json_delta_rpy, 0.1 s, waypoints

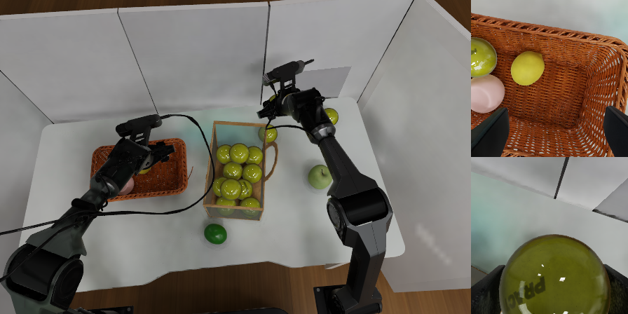R 543 -196 215, 53 11 -84, 31 -95 8, 64. L 415 192 192, 41 10 -91, 23 -97 0, 75. Camera 28 -35 956, 43 -2 -90, -8 -100 -1

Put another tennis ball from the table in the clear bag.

{"right": {"position": {"x": -37.1, "y": 96.1, "z": 45.1}, "rotation": {"roll": -2.5, "pitch": 0.3, "yaw": 14.3}, "grip": 0.50}, "left": {"position": {"x": 16.5, "y": 74.8, "z": -38.2}, "rotation": {"roll": 2.7, "pitch": 2.2, "yaw": 22.6}, "grip": 0.77}}
